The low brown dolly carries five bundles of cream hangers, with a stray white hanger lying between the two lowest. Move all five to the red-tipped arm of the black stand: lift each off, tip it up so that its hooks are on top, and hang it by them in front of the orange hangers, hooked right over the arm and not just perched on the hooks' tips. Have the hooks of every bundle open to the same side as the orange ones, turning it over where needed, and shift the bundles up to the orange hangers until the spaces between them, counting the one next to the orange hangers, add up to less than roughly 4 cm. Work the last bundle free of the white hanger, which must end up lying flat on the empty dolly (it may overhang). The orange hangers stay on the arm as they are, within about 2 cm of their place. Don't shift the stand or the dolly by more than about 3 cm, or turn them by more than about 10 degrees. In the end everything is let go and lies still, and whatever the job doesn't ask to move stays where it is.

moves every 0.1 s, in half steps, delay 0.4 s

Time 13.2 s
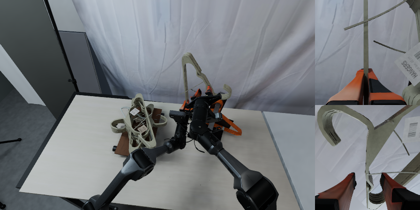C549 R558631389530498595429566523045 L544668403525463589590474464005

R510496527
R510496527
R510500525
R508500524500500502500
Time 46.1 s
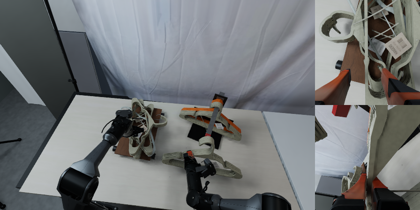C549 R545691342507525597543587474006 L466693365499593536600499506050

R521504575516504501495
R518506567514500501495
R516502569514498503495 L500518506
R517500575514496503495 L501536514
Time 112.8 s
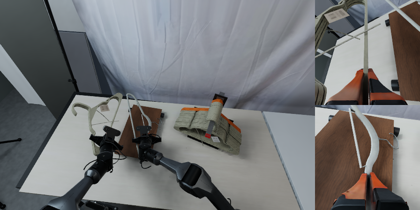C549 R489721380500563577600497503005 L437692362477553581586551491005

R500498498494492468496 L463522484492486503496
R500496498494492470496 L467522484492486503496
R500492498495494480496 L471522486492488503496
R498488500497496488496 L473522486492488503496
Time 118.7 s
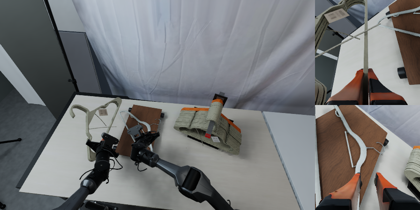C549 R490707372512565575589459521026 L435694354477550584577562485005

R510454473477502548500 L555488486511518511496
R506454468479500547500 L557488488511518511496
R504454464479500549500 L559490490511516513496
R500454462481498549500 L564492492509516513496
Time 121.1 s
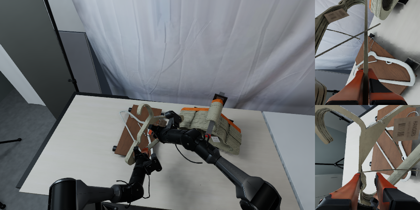C549 R496666350435560547567574497026 L491694343516536592535585460005

R498496496 L500482504506498500496
R498496496 L498484504506496500496
R498494496 L498484504506496498496
R496494498 L498486504506496498496
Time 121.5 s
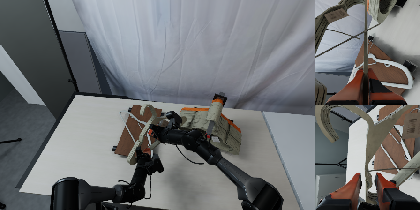C549 R496665350434559546565576496026 L493694343518536592534585460005

R498496498 L498492502
hold
hold
hold
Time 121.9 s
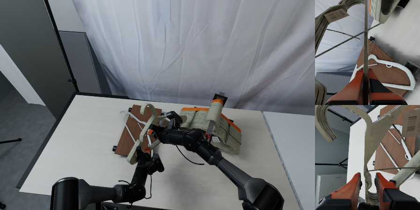C549 R496665350433558547564577496026 L493692343517534593534586462005

hold
R483510509500500500518
R469518518502498500518
R461522523502500500509
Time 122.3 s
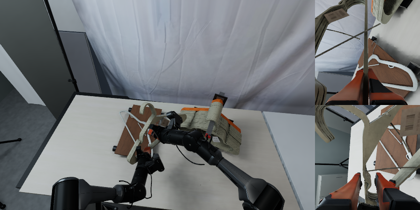C549 R496664349433557547563577497026 L493691343516533593535586463005

R467518518
R471514516
R475510516
R475510518502500500500
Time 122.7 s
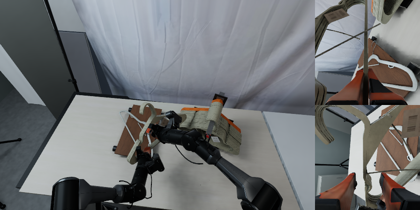C549 R494666352433557547563577497043 L493692343516533593535586463005

R477512516
R479512513
R481510513
R481510513
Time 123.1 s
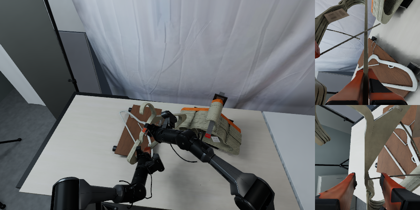C549 R490668353432557547563578497043 L493692343516533593535586463005

R483510511502498500500
R487508509
R490504507
R492502505
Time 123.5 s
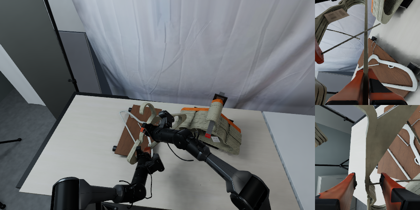C549 R487670355432556547563578497043 L493692343516533593535586463005

R492502503
R492502503
R492502503
R494502502
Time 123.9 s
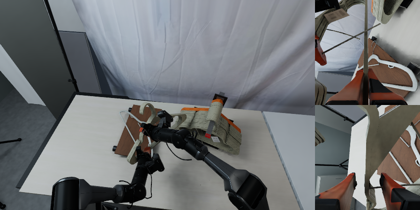C549 R487670355432556547563577498043 L493692343516533593535586463005

R496502502
hold
hold
hold
hold
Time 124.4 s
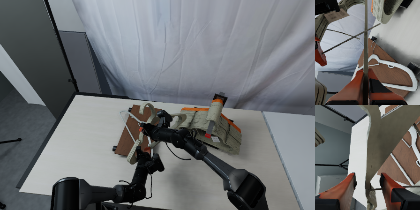C549 R486671356432556547563577498043 L493692343516533593535586463005

R500500500500500500460
R500500500500500500460
R500500500500500500472
R500500500500500500492
hold
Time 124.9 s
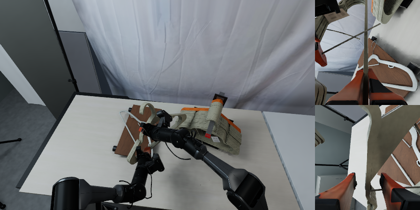C549 R486671356432556547563577499036 L493692343516533593535586463005

hold
hold
hold
hold
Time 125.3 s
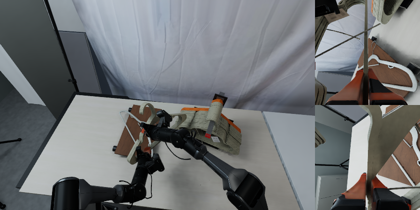C549 R486670356432556547563578498005 L494692343516533593535586463005

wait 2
L500500500500500502540
L500500500500502502540
L502502498498502500535
R500490498 L506506494496502500515
R500488498 L525490476
R500490500 L541476457
R502490500 L534476462
R507478518508502503496 L507470455496502498500
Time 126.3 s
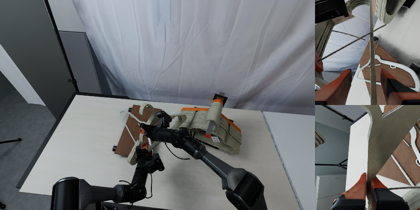C549 R486672356432557546564577498005 L493690344516531594535587465050

R510468533516502507496 L489462449494504498500
R508468530516502507496 L487470459494504498500
R514464533519506511496 L470466474494502496500
R518462531521508513496 L455458483494504494500
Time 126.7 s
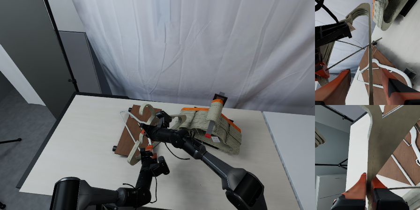C549 R486672356432557546564577497005 L499686338517532593535586464050

R522462531523510515496 L445450483492506493500
R523468519523512515496 L437454490492504493500
R524476504521514517496 L436458496494502494500
R524480492521516517496 L434456502494502494500
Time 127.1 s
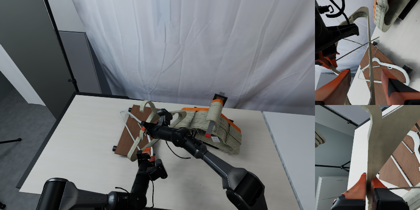C549 R486669360431550552561580503005 L495678332520533592537584462050

R516484493515512511496 L454470503
R518496473513518511496 L456468507496500494500
R527508454513524513496 L452464509495498492500
R531512450513526513496 L454462509497498492500
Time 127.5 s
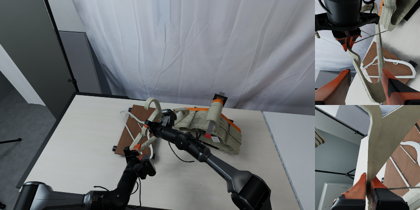C549 R490666361431539561554584508005 L483668331523535591541581459050

R539522453509530509496 L464464508497500492500
R549530455506532508496 L475468510498500494500
R555534458506534506496 L481470509498500494500
R564538466504536504496 L489472509498498494500
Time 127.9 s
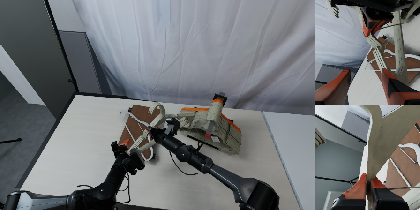C549 R493667354436531570549587507005 L472662334518535592546580460050

R570540473504536504496 L493474508498498494500
R575540475502534502496 L495474508498498494500
R581538481502534500496 L499478508
R583536485502534500496 L503482508498500496500
